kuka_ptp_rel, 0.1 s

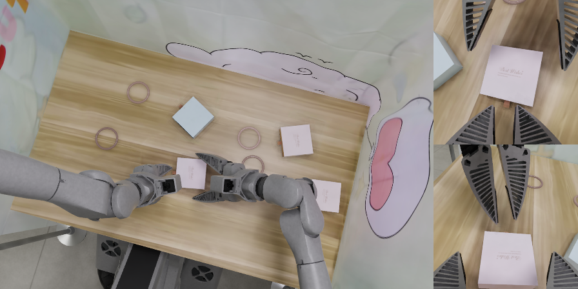R joints -49 -59 -36 -97 15 0 70, 429 -109 76, -3 71 -70, 98 18 13, 117. L joints -47 10 140 -120 -123 21 28, 411 -23 73, 28 -17 -95, -90 -39 -19, 26. Camera 388 -177 1198, 13 4 -99, 25 -97 0

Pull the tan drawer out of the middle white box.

R: PTP_REL {A1 1.18, A2 1.78, A3 -1.38, A4 1.32, A5 -1.50, A6 -0.80, A7 0.11}
R: GRIP(113.4)
L: PTP_REL {A1 0.71, A2 -0.63, A3 0.81, A4 3.05, A5 4.27, A6 1.51, A7 -6.08}
L: GRIP(25.8)
